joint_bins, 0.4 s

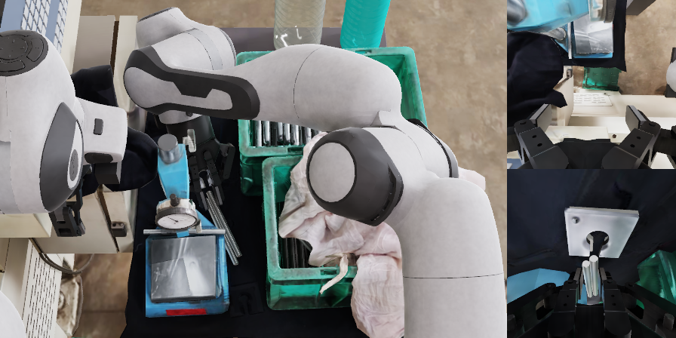R joints 3 66 43 -70 -26 82 -21, 467 77 25, -63 -24 -74, 37 -93 -2, 19. L joints 1 -40 0 -154 0 114 46, 331 236 298, -1 0 -100, -100 0 1, 85. Camera -117 4 1222, 47 0 -88, -1 -100 0

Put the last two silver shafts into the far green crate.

128 122 129 130 127 125 125 0 128 128 128 128 128 128 128 255
